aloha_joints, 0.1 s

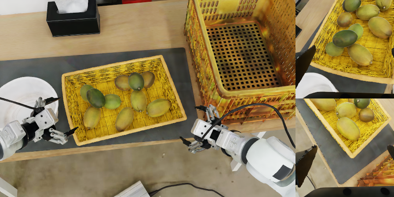R joints -16 15 -16 122 44 -41 -18, 517 -170 165, 65 44 -62, 75 -52 41, 101. L joints 25 -32 -4 -102 -24 31 49, 584 181 184, 56 -60 -57, -82 -44 -36, 101. Camera 170 -6 1003, 47 -6 -88, -12 -99 0
[0.434, -0.556, -0.075, -1.781, -0.414, 0.539, 0.860, 1.00, -0.283, 0.270, -0.282, 2.137, 0.775, -0.723, -0.322, 0.99]

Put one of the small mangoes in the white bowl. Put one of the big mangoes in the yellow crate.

[0.223, -0.616, 0.074, -1.641, -0.277, 0.492, 1.038, 0.95, 0.076, 0.287, -0.621, 2.073, 0.775, -0.725, -0.397, 0.93]
